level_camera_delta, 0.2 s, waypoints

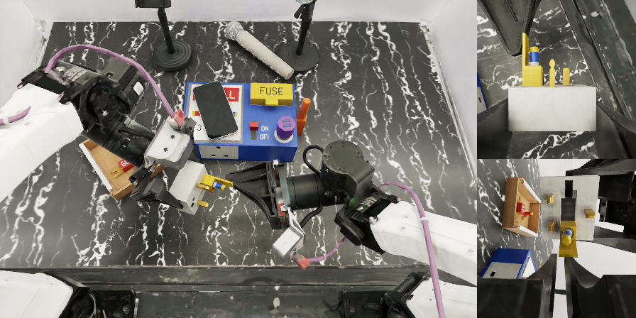R -7 537 205, -99 13 -9, -14 -98 12, 9. L -86 523 197, 78 53 -33, -37 -4 -93, 72. Camera 717, 0 91 42, 100 0 0

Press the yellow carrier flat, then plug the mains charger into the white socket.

R496491490504510502499 L500501501501500500459
